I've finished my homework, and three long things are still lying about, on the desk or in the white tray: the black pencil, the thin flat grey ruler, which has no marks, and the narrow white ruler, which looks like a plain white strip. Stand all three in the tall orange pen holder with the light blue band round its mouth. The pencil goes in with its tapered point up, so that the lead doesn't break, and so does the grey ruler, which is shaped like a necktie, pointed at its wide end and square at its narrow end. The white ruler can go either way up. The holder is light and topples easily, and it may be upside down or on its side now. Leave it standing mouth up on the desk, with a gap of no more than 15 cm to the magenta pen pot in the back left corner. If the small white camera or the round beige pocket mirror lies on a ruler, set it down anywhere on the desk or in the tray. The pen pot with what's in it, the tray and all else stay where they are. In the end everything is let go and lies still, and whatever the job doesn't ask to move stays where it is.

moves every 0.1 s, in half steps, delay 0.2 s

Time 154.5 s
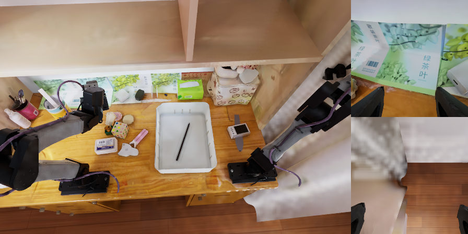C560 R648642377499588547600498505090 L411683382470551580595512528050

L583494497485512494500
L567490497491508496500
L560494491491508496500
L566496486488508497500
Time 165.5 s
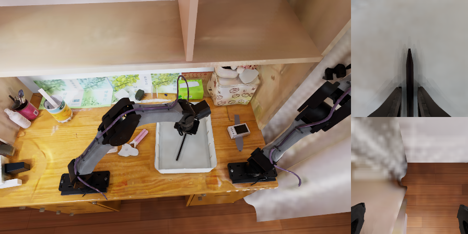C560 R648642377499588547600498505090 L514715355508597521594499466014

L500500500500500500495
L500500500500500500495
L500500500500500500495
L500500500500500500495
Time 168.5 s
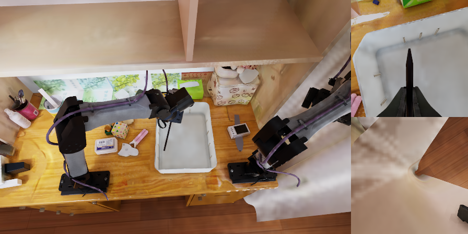C560 R620645337517592535585504448090 L494679358513585550597499477006

R454528480498528506500 L439426538533484486500
R441538481496530509500 L420430539534482488500
R459524483497526503500 L439432536530486487500
R465520485499526504500 L439434538532486488500
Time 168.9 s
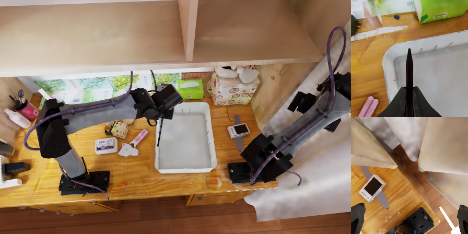C560 R611648334519592534581505441090 L486674360512580558598498482006

R471524486498526506500 L434442541534486488500
R461532490498524508500 L417446542537482491500
R473524491498520506500 L435446537534486490500
R478520490499522504500 L439440538536484489500
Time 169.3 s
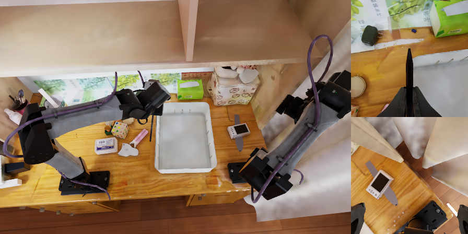C560 R602652333518592534576509435090 L474670365509573568599499489006

R479522493499522504500 L434442539536484489500
R470528494499520504500 L415446540537480491500
R481520493499518502500 L433446534533484492500
R486518492499522502500 L436442533535484491500
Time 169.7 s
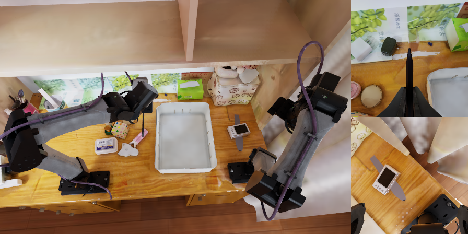C560 R596655333515593533573512433090 L463668369504566575600499495006

R487520495499522502500 L433442534535484491500
R478526496499520504500 L414444536537480491500
R486518496499520502500 L435444528533484492500
R490516497500522500500 L435440527535484493500
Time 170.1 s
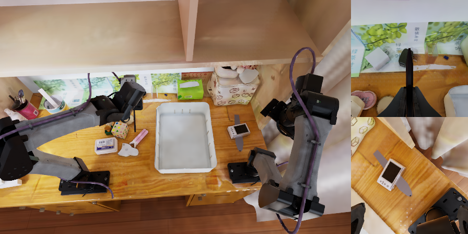C560 R591659333513594532570515430090 L452666373499558582600499502006

R488518499500522500500 L431438526537484493500
R482524499499520502500 L410440528539480494500
R492518500500520500500 L430442521535482493500
R492518506501522498495 L435436520537484493500
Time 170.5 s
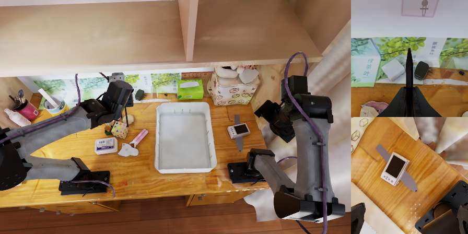C560 R586662333510595530567516428090 L441663376492549587600499510006

R488522513501522498495 L431434519538482496500
R480528520498522499500 L413434519540480496500
R491522520501522498500 L432436513534482494500
R488530532501526496500 L435432510536484495500
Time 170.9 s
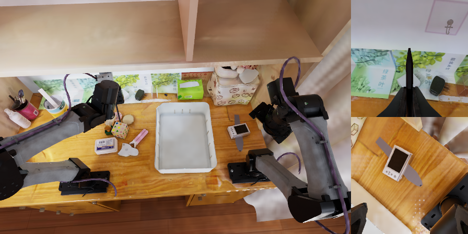C560 R581665333508596527564516424086 L430660379484539591598499518006

R481538541500528494500 L432430509538484496500
R473550549498530493500 L412432506542480498500
R483538543500526494500 L433436503536484497500
R492544546502530492500 L440432501538486497500
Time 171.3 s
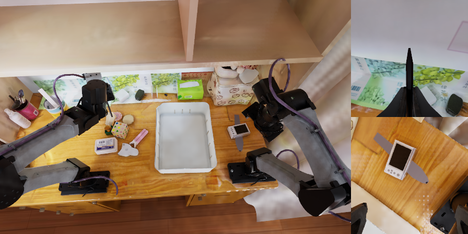C560 R577670336509597523558513420086 L420657381476531592597499525006

R496552548502532492500 L436428500540486498500
R495568552498534491500 L416428497541482500500
R497550543502526492500 L437432496537488499500
R504554540502526492500 L442428491539490502500
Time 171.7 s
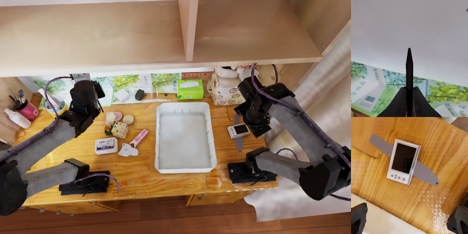C560 R574679342512598516547508412086 L409653382466521592594498535006

R513558537502528492500 L439426488541490502500
R520572534496532491500 L422424484542484505500
R520558526496526491500 L444430485536488503500
R516550519502518492500 L447426482538490506500
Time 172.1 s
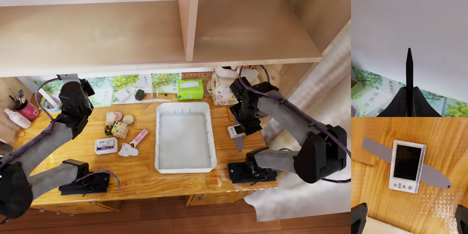C560 R573691348516598507534501406086 L395649381456509589589497545006

R513548514506512493500 L442426479539490508500
R514560508502512492500 L422428474541484511500
R515546506500510492500 L446434478535490509500
R513524507504506493500 L450434477532490512500
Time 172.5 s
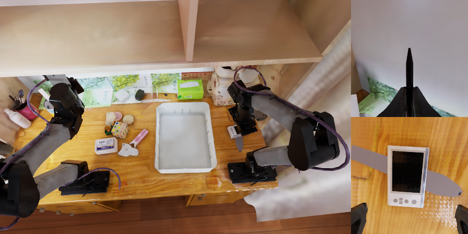C560 R573699349517598504527499404086 L383644380447499585585495553006

R512506509505504495500 L448438476531490516500
R514502504503504495500 L439442472528486518500
R515502498502504492500 L449446474527488517500
R514502495500502492500 L463450476524492519500
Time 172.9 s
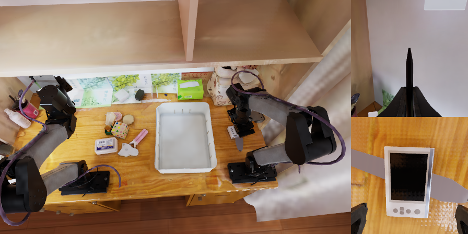C560 R573702351517598505526500403086 L375640378441491580581495559006

R514502493500502492500 L471454476522494518500
R514500493500502492500 L477462477518494517500
R516500494500502492500 L483464479516496517500
R516500494500502492500 L487464480517496515500
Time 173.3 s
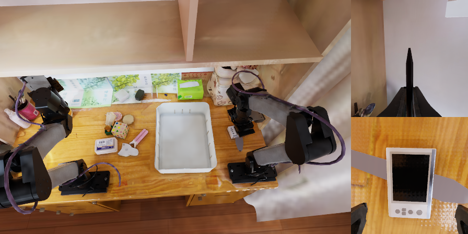C560 R573702351517598505525501403086 L366639376436484575576498565006

R516500494500502492500 L489466479515498514500
R514500493500500492500 L491466479515498512500
R514500493500502492500 L491466479515498514500
R514500495500502494500 L492468481515498512500
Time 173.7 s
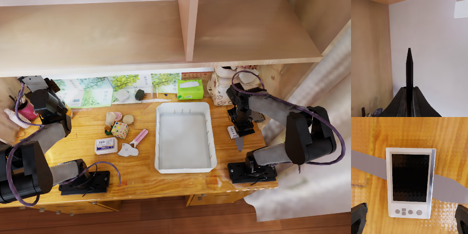C560 R573702351517598505525501403086 L363639375434481573574501567006

R514498495500502494500 L496470484514498510500
R514498495500500494500 L502468484514500508500
R511498497500500494500 L506466485514502508500
R512498495500500494500 L504468485514502508500
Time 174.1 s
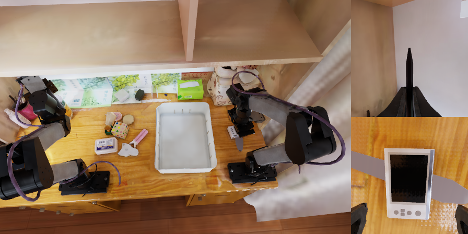C560 R573703351517598505525501403086 L361639375433479572573503569006

R514498495500500494500 L506468485513502505500
R513498497500500494500 L504470485513502505500
R511498497500500494500 L506472485513502505500
R512498495500500494500 L506472485513502505500
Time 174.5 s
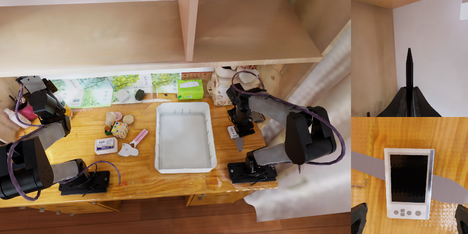C560 R573703351517598505525501403086 L361639375433478571573503569006

R511498497500500494500 L506472485513502505500
R511498497500500494500 L506472485513502505500
R512498495500500494500 L506472485513502505500
R511498497500500494500 L504472486511502505500
R512498495500500494500 L503476488509500504500
R512498495500500494500 L503480490507500504500
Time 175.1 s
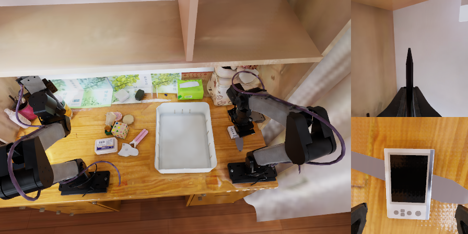C560 R573703351517598505525501403086 L361638374434477571573503568006

R511498497500500494500 L503488495
R511498497500500494500 L503492497
R511498497500500494500 L503494497
R511498497500500494500 L503496497
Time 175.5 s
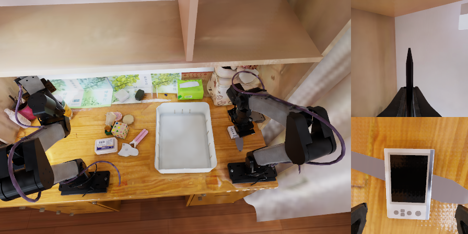C560 R573703351517598505525501403086 L361636373434473571573502568006

R512498495500500494500 L502496499
R511498497500500494500 L502496499
R509500496 L501496498
R508500494 L501496498
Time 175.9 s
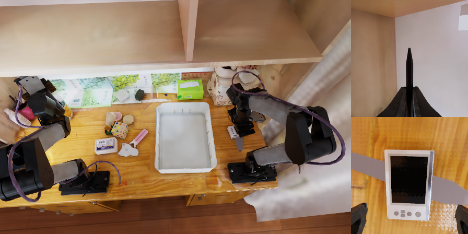C560 R574702351518598505525501403086 L361636373434473571573502568006

R508500494 L502496499
R508500494 L501496498
R507500496 L501496498
R507500496 L498514501499500498500
R507500496 L494534507496500493500
R507500496 L489556512492500490500
R507500496 L486570515489500487500
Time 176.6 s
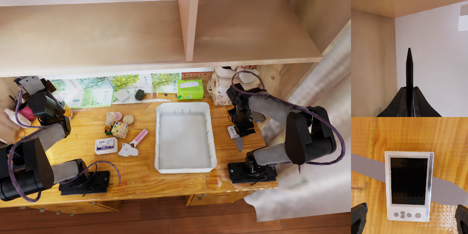C560 R574702351518598506525501403086 L361637373434474571573502568006

R505500495 L484578514489500485500
R503500495 L483578516491502485500
R503500495 L487558511495502488500
R502500494 L489558512495502488500
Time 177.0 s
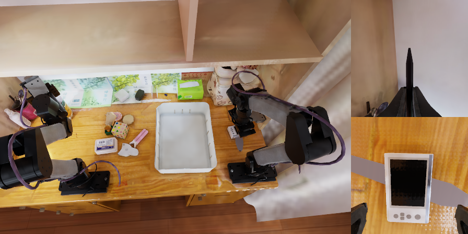C560 R575702351519598505524501403086 L359650376433485572573504569006

R501500496 L491560510497502487500
L494548509499500489500
L495554505497500489500
L495542503501500490500
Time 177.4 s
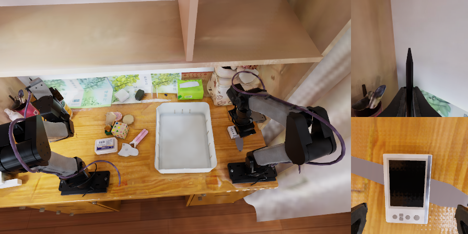C560 R575703351520598505524500403086 L357659377432492573573504568006

L495544503501500490500
L495544503499500489500
L498534501500500492500
L498524501502500492500
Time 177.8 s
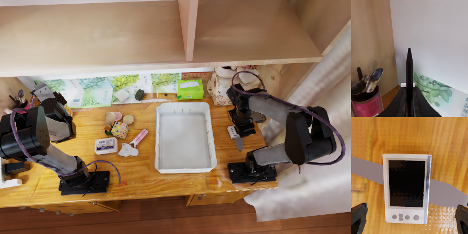C560 R575703350520598505524500403086 L357669378432499573573504568006

L498522501502500494500
L496520499
L498520499502498494500
L498518499
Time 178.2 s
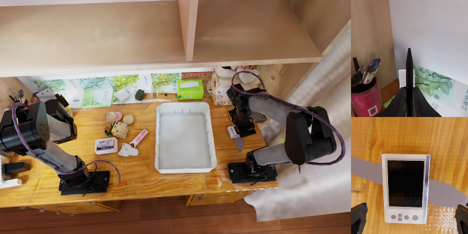C560 R575703350520598505524500403086 L356673378432502574574503568006

L498516499502498494500
L498514499
L498512499
L498512499
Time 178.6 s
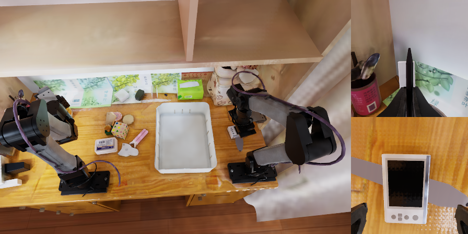C560 R575702350520598505524500403086 L356675378432503574574502568006

L499512498499498496534
L499512498499498496534
L499512498499498496521
L499512498
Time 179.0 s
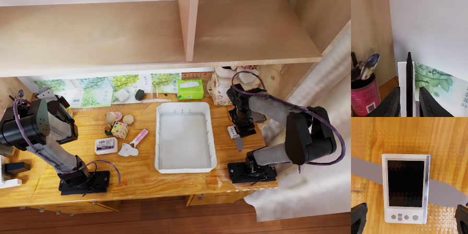C560 R575702350520598505524500403086 L356675379432502574574502568029

L499512498
L499512498
L498510499
L500508500
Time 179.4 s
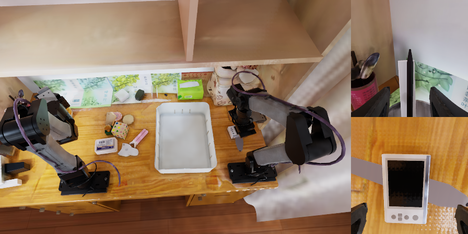C560 R575702350520598505524500403086 L356675378432502574574501568039

L500508500
L500508500
L500508500
L500508500
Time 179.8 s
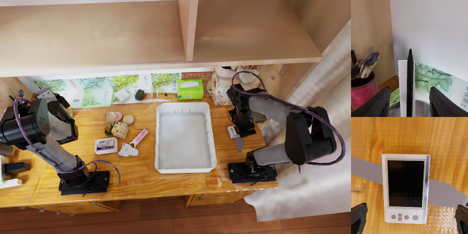C560 R575702350520598505524500403085 L356675379432502574574499568039

L500508500
L500508500
L498508499
L498508499
L498508499
L500508500
L500508500
L500508500
L499508498
L499508498
L499508498
L500508500
L500508500
L500508500
L499508498
L499508498
L499508498
L498508499
L498508499
R501504502500502500500 L500506500
R500510506 L500506500
R500514508500504500500 L500506500
R499518510 L499506498
R501522511500506500500 L499508498
R501520511500508500500 L499508498
R501522511502506501500 L500506500
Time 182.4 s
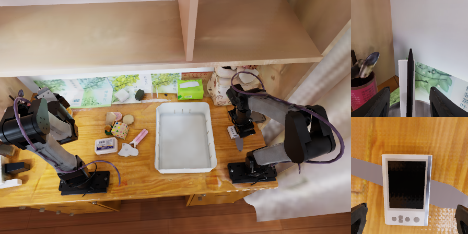C560 R575704351520598504524499403085 L356676379432502574574499568039

R499522510 L500506500
R500522506 L498508499
R500522508 L499506498
R500522508 L499508498
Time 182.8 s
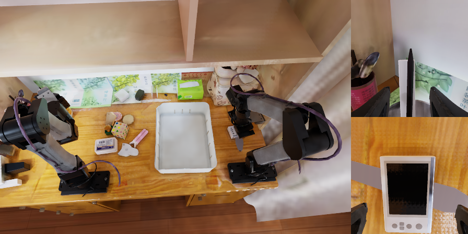C560 R575706351520598504523500403085 L356676379432502574574499568039

R498522508 L500508500
R498522506 L500506500
R498524506 L500506500
R498522506 L499508498
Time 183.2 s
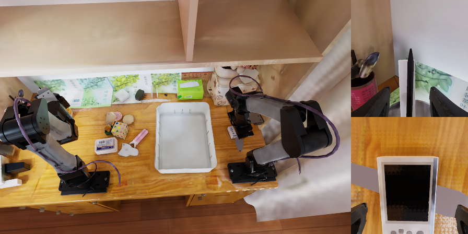C560 R575709351520598504522500403085 L356676379432502574574499568039

R498522506 L499506498
R498522506 L499506498
R498522506 L500508500
R498524506 L500506500
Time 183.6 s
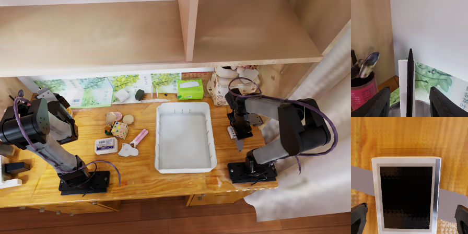C560 R575711351520598504522500403085 L356676379432502574574499568039

R498524508 L500506500
R498522506 L499508498
R498522506 L499508498
R498522506 L500506500
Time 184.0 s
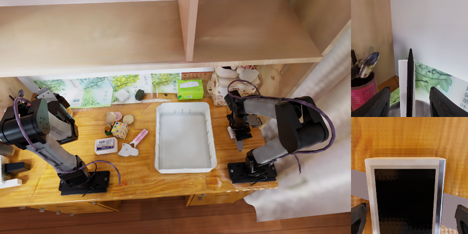C560 R575714351520598504522499403085 L356676379432502574574499568039

R498522506 L500506500
R500500500500500500500 L500506500
R500500500 L499506498
R499498502 L498506499
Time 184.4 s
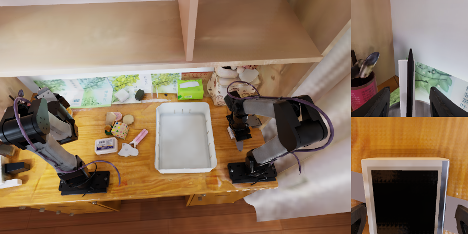C560 R575715351520598504522500403085 L356676379432502574574499568039

L499506498
R499494502 L500506500
R499490502 L500506500
R499490502500500500495 L498506499
R499490504500500500495 L499508498
R498492506502500501494 L499506498
R498494508502500501494 L500506500
R498494508502500501494 L500506500
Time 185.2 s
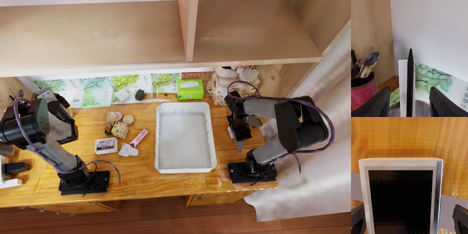C560 R575715350520598504522499403081 L356676379432502574574499568039

R498494508502500501494 L500506500
R498494508502500501494 L499506498
R498494508502500501494 L499506498
R498494508502500501494 L499506498
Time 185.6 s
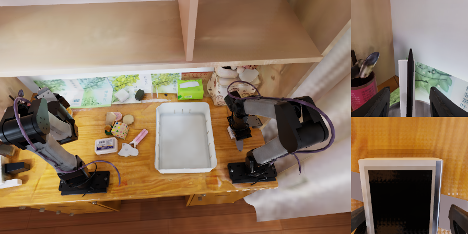C560 R575715350520598504522499403072 L356676379432502574574499568039

R498494508502500501494 L500506500
R498494508502500501494 L498506499
R498496506502500501494 L500508500
R499498504502500501494 L499506498
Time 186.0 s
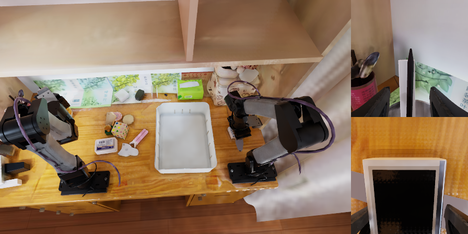C560 R575714351520598504522499403063 L356676379432502574574499568039

R499498502500500500494 L500506500
R499500502500500500494 L498506499
R499500502500500500494 L500506500
R499500502500500500495 L498506499
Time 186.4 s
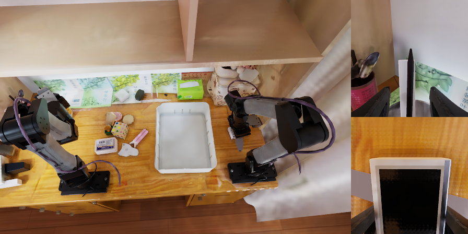C560 R575714351520598504522500403057 L356676379432502574574499568039

R499500502500500500495 L500506500
R499482502500500500507 L498506499
R499464502 L500508500
R499450502 L498506499
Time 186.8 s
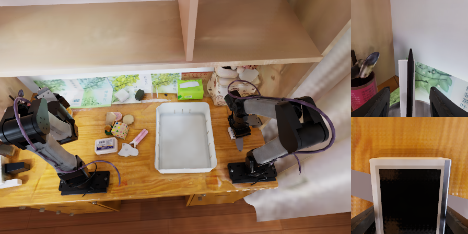C560 R575714351520598504522500403057 L356676379432502574574499568039

R500444500 L500506500
R502464492 L498506499
R503484488 L500508500
R503498488494500498500 L498508499
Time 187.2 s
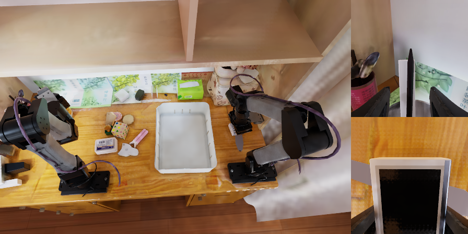C560 R575706353519598507522502403057 L356676379432502574574499568039

R502500494 L500506500
L500506500
L500506500
L499506498
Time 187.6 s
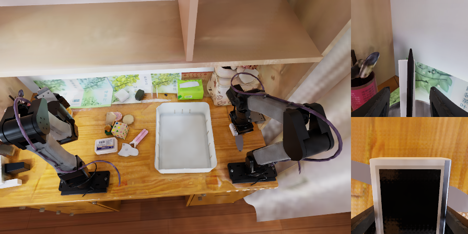C560 R575705351520598505522500403057 L356676379432502574574499568039

L499508498
L498506499
L500506500
L500506500
L500506500
L498506499
L498506499
L500506500
L500506500
L500506500
L500508500
L500506500
L500506500
L500506500
L500506500
L498506499
L499506498
L498506499
R474466504502486501500 L500506500
R447432507502472499500 L500506500
R415412511504462501500 L500506500
R400412503504460501500 L500506500
R412434489502468501500 L500506500
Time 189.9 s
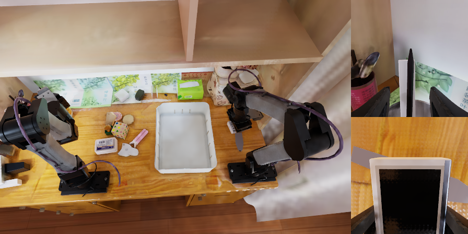C560 R567697355518598509534503406057 L356676379432502574574499568039

R422456482496474499500 L500506500
R430470482494480498500 L498506499
R426478483496480499500 L499506498
R419484485500480500500 L498506499
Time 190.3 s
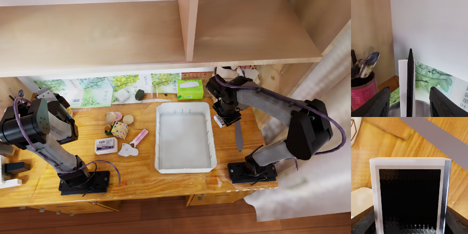C560 R552687355515598515551505414057 L356676379432502574574499568039

R415488484499480502500 L500506500
R415498484500482500500 L500506500
R415504484499482502500 L500506500
R416510482500482500500 L500506500
